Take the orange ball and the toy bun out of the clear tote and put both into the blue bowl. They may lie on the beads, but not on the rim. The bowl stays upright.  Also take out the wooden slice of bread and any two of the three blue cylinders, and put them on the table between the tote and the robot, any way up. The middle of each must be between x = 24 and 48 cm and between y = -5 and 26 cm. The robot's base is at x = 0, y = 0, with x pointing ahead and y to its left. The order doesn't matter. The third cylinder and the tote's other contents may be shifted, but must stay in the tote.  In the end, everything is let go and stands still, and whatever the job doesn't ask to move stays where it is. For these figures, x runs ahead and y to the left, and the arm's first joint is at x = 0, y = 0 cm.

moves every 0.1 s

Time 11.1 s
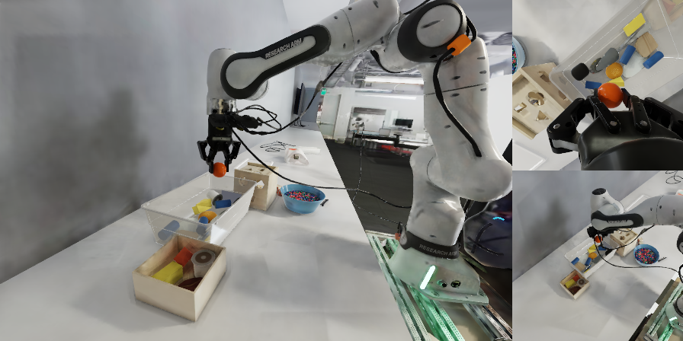C516 R473550410499600500417499444049e588454385

R498502502
R497501502
R497500502
R498499501
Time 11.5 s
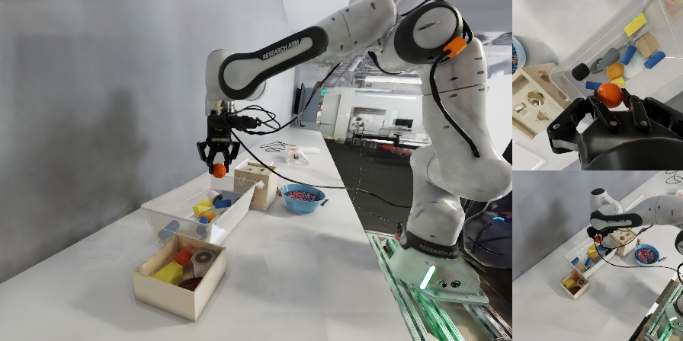C516 R472551410500600499417500444049e587455386

R499499501
hold
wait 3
R515498504
R530495508500499500490
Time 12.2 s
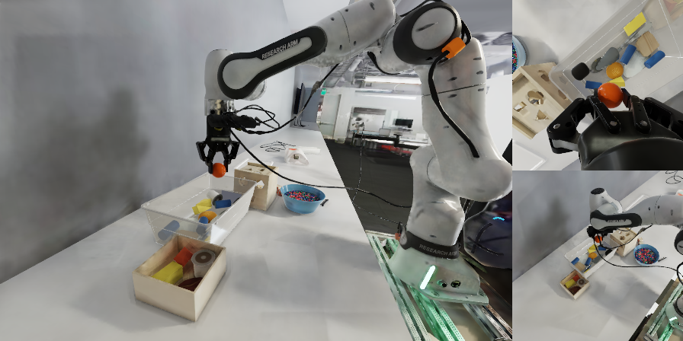C516 R472550410501600499417500444049e587455386

R542493510500498500490
R553490510
R559488509500497501490
R560488508500497502490
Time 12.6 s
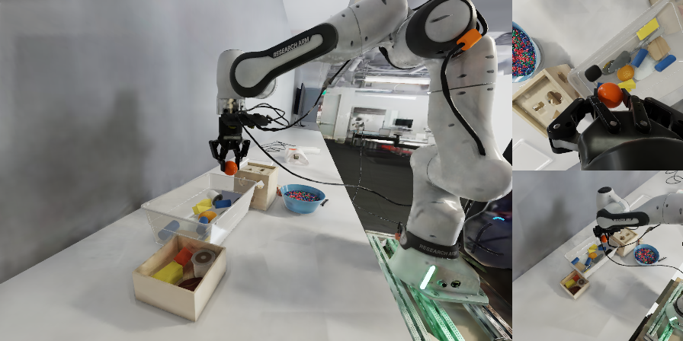C516 R483548414502600499418502443049e594451385

R561489507500497502490
R561490508500497503490
R559492508501497503490
R558494508501497503490
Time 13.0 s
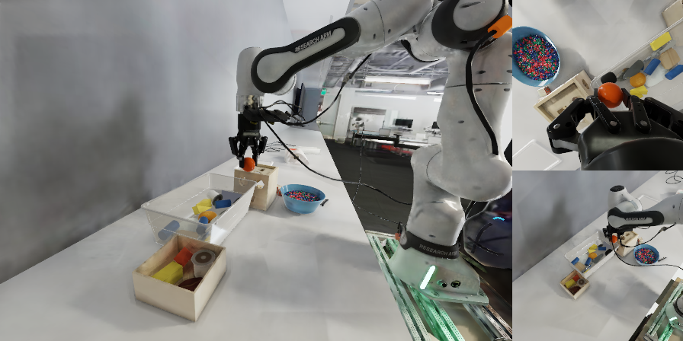C516 R498545418503600498420502441049e607446384

R558496509501497503490
R556497508501497504490
R556499509502497504490
R556500509502497504490
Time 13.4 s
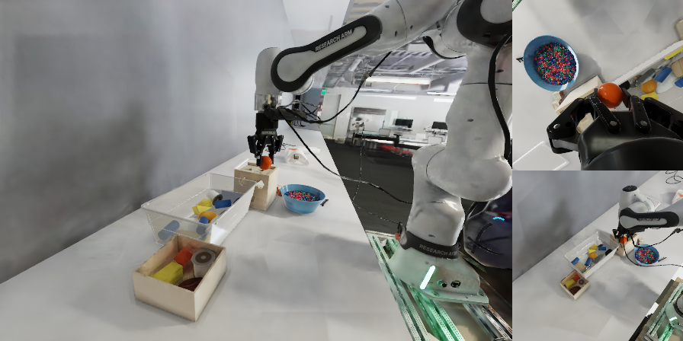C516 R513544421504600498421502438049e618444382

R555501509502497504490
R555503509502497504490
R555504509502497504490
R554505509502497504490
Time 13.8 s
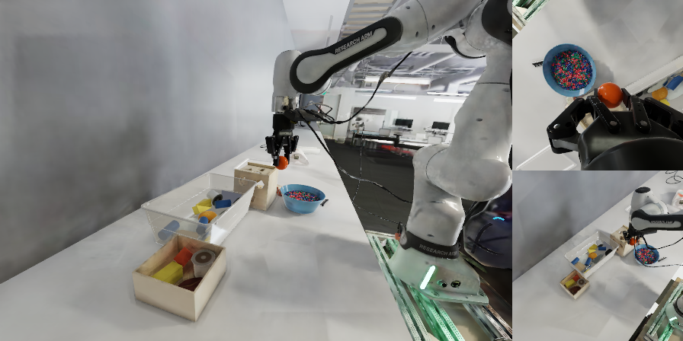C516 R527544425504600498423502436049e630443380

R553507509502497504490
R553509509502497505490
R552511509502497505490
R550518508502497505490
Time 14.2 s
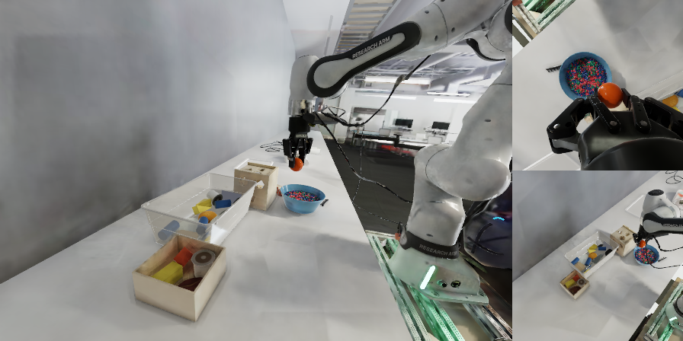C516 R541545428504600497424501434049e641444377

R547524507503497504490
R543527506503497504490
R535536504503497504490
R528541503503497504490
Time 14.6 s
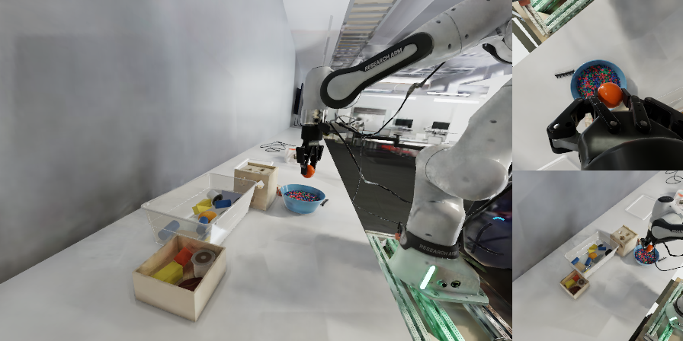C516 R553553431503600497426501433049e647445375

R522543502503497504490
R516534501502498503490
R511530501502499503490
R506527503502499503490
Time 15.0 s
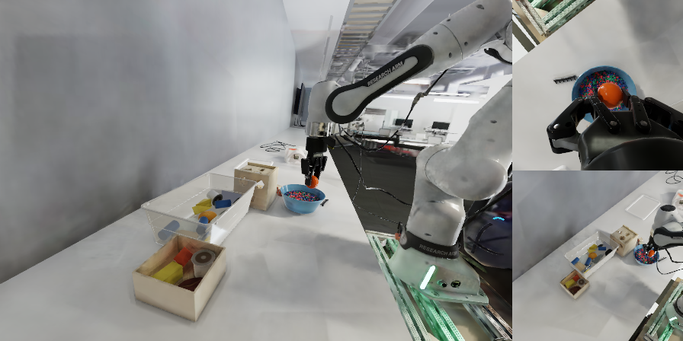C516 R557562430502600497427500431049e648445375

R503527504503500502490
R503526504503500502490
R503523504
R503520504
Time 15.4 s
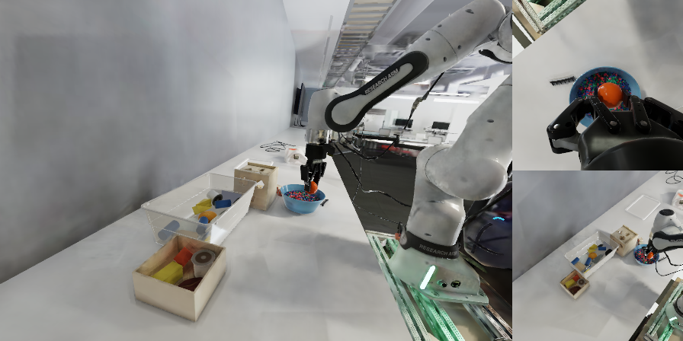C516 R557568430502600498428500431049e645445376

R503517504
R503516503
R503516503
R504515503
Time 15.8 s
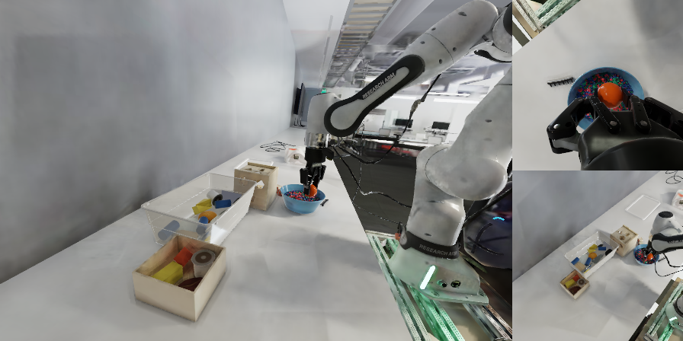C516 R557571430502600498427500431049e643444377

R504513503
R503510503
R503507503
R503506503
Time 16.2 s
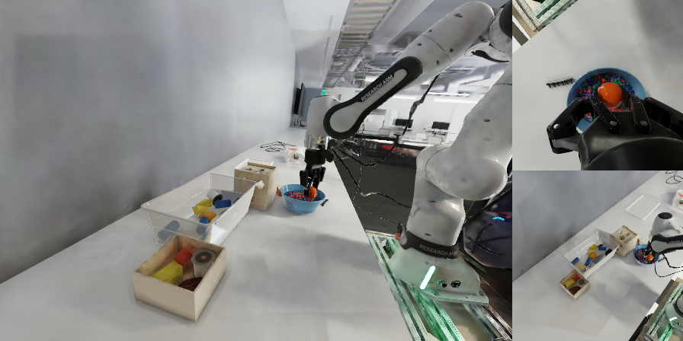C516 R557572430502600498427500431049e642444378

R503505503
R503505503
R503505502
R503503500
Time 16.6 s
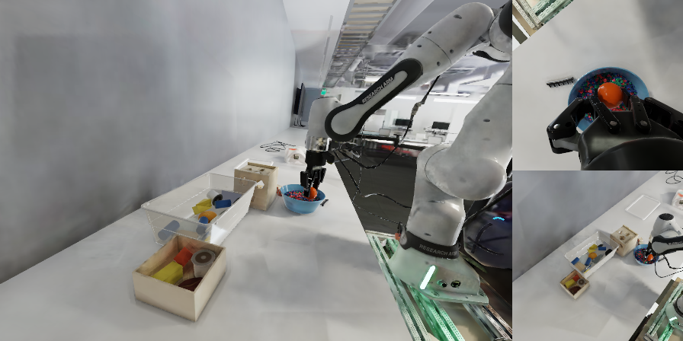C516 R558574431501600499427500431049e642444378

hold
hold
R499498499
R499498499
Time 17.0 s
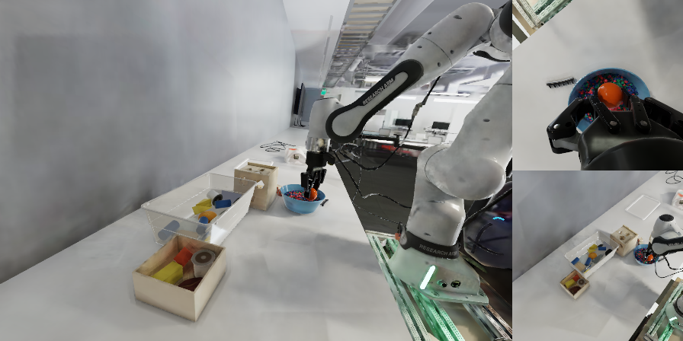C516 R558574431500600500428500431049e642444377

R500498500
R500498500
hold
hold
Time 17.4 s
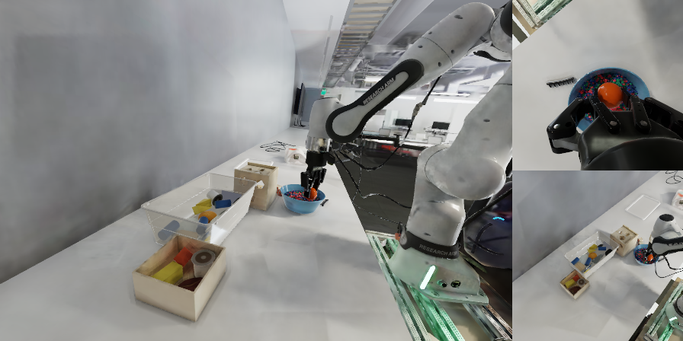C516 R558574431500600500428500431049e642444377

hold
hold
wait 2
R501500499499500499514
R501500499499500500514
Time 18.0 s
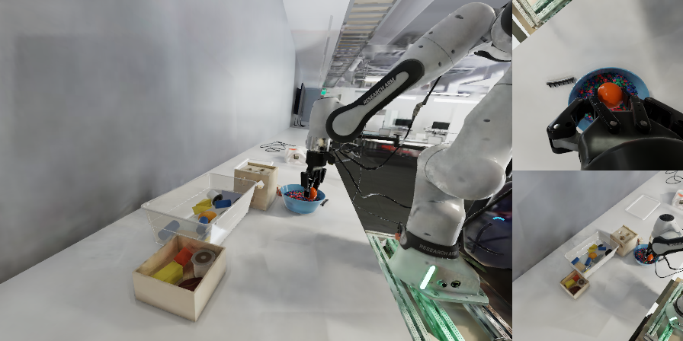C516 R558574431500600500428500431052e642444377

R500500499499500500514
R500500499499500500507
hold
hold
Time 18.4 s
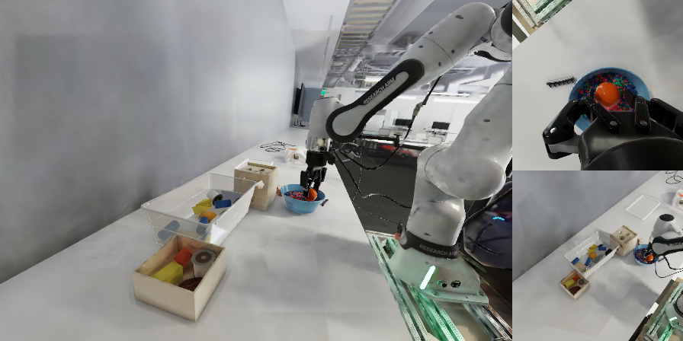C516 R558574431500600500428500431063e642444377

hold
hold
hold
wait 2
R499477499
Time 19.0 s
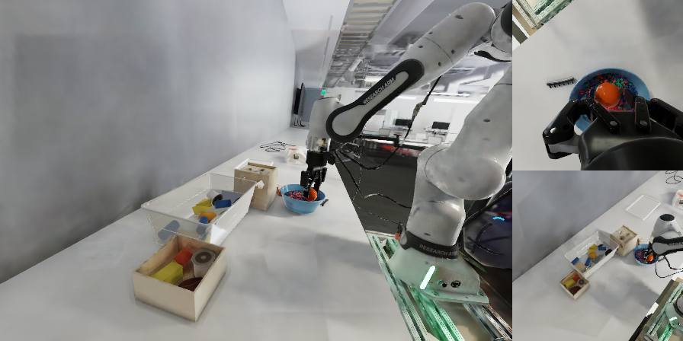C516 R558574431500600499427500431063e643444377

R499455500500501499500
R495435499501504499500
R490424497503507498500
R475432489503510497500
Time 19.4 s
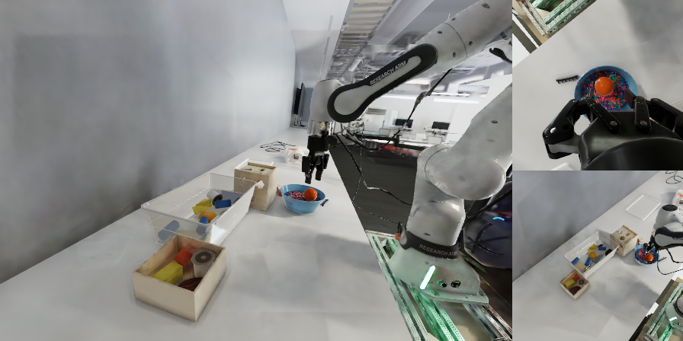C516 R557557431502600499426500433063e650446373

R461444482504512496500
R452468479503512496500
R448488479503511495500
R448502481502510494500
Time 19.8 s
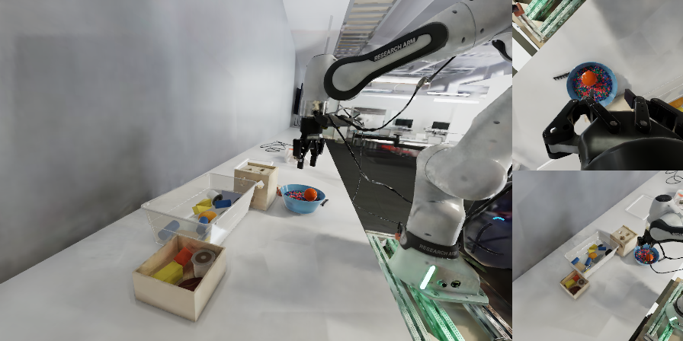C516 R546545424502600502420503440063e649446371

R448509483501510494500
R447510483501510494500
R446509483501510494500
R445509482502510494500
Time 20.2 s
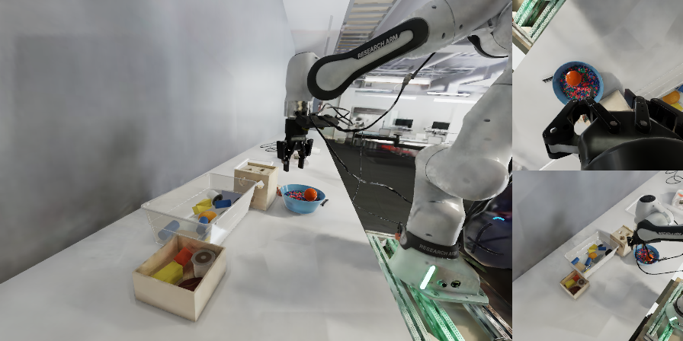C516 R534546418506600502416506446063e637444375

R444508481502510495500
R445509481501510495500
R445509480501510495500
R445509480501510495500
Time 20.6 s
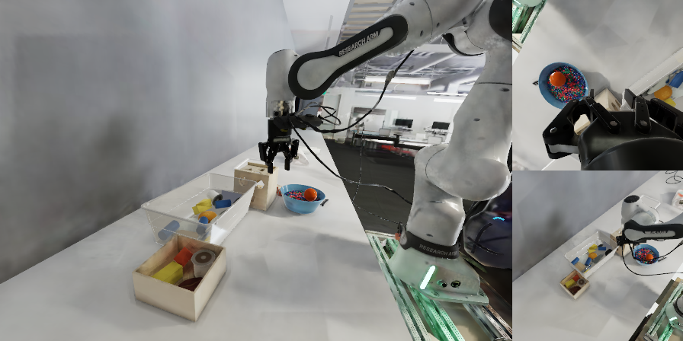C516 R521547412509600503412509453063e624443378

R445509480501510495500
R445510479501510495500
R444510478501510495500
R444510478502510495500
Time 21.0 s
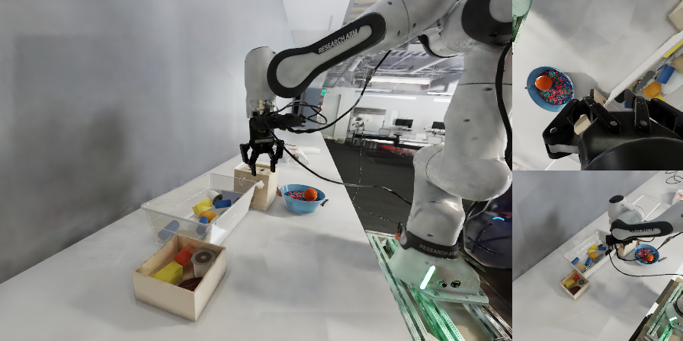C516 R508548406512599503409512460063e612445380

R444510478502509495500
R444511478502509495500
R444511480502509495500
R444512481503510495500
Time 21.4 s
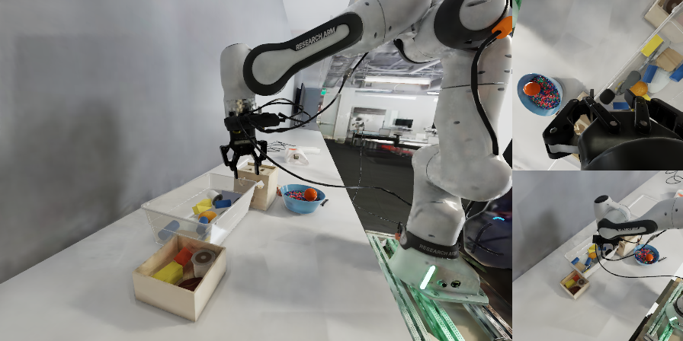C516 R495549399515599502407515467063e599449382

R443512481503510495500
R444512481504509495500
R443513481504509495500
R443513480504509496500
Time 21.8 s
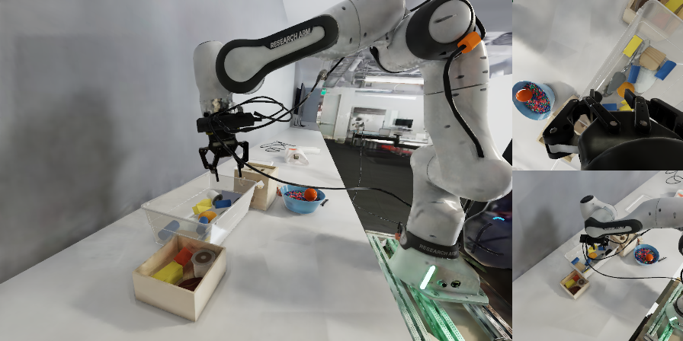C516 R482550392519598501405519474063e586455383

R443514480504509496500
R445521481504510496500
R448528482504510496500
R453533484504509496500
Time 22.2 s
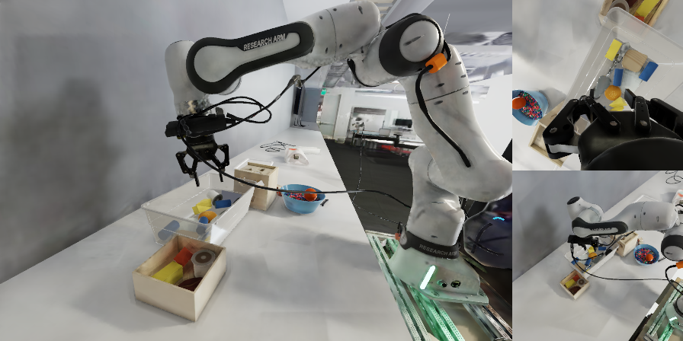C516 R470553386522598501404521481063e574465382

R463529490504507497500
R474531495504505498500
R484529499504504498500
R490528500504503499500
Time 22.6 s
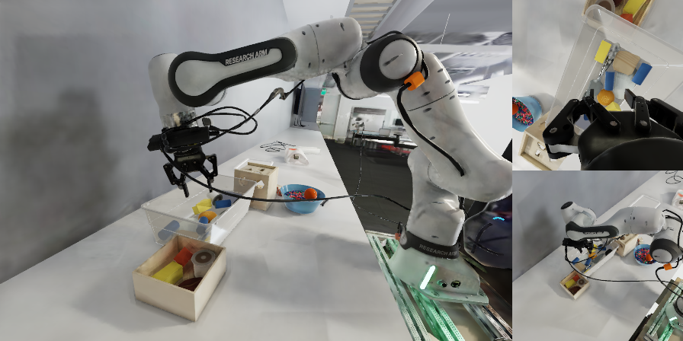C516 R464560384524597500404524484063e566472382

R493526500504503499500
R493523500504503500500
R492522500504502501500
R491521500504502502500
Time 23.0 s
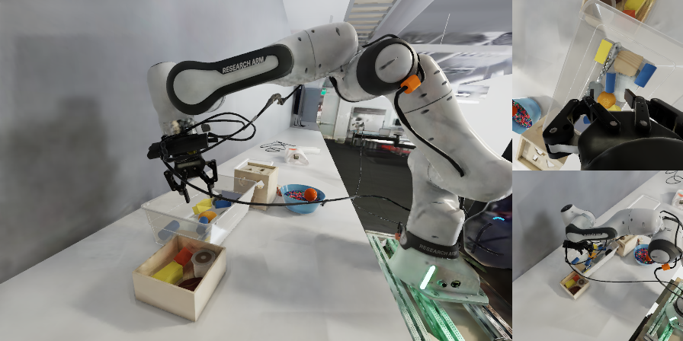C516 R464564384526597500405526485063e565474382

R491522500503502502500
R492522500503502502500
R494522500504502501500
R494519500504502501500
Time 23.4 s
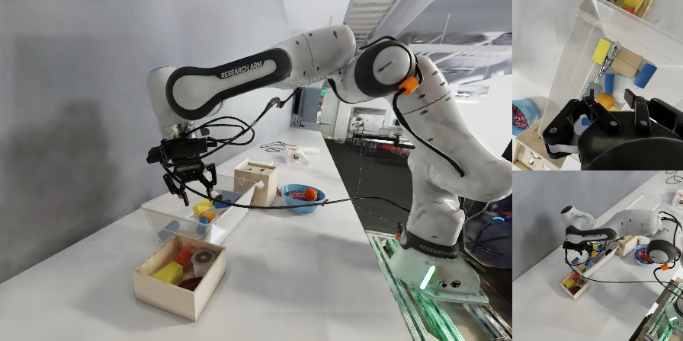C516 R464567383526597500405526485063e564475382

R494517500504502502500
R494514500504502502500
R494513500504502502500
R495512500504502502500
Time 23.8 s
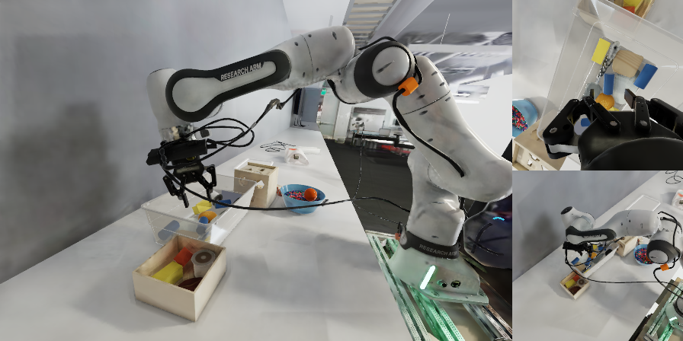C516 R464567383525597500404525485063e564475382

R495512500504502502500
R496511500503501501500
R497509500
R498505500
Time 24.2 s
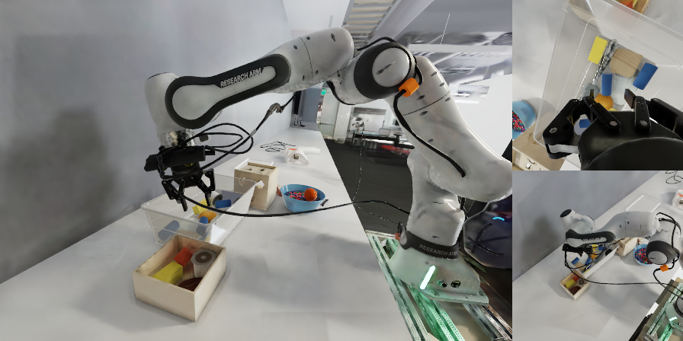C516 R463570383524597503404525487063e563476381

hold
R499498501
R500497501
R500497500
R500497500
R500497500
R500497500
R500498500
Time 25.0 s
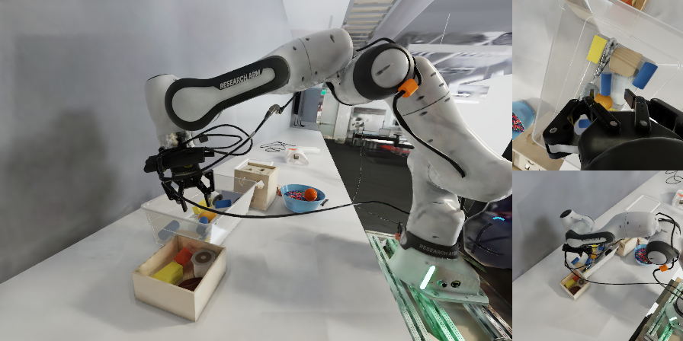C516 R462571384524597503404524487063e563476381

hold
hold
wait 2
R504511500499500500480
R507520500499500499480
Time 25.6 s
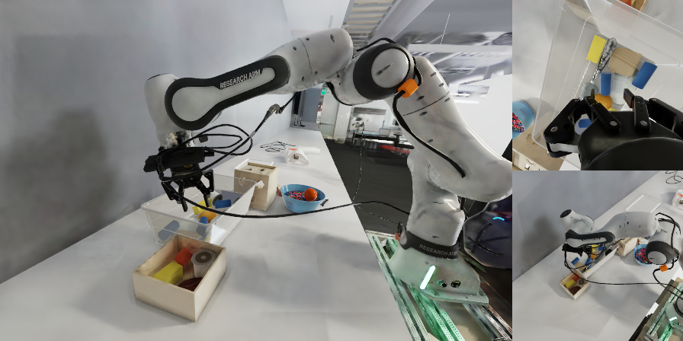C516 R462571383524597503404524487055e563476381

R509527500499500499483
R507525500499500500494
R506524500
R504522500
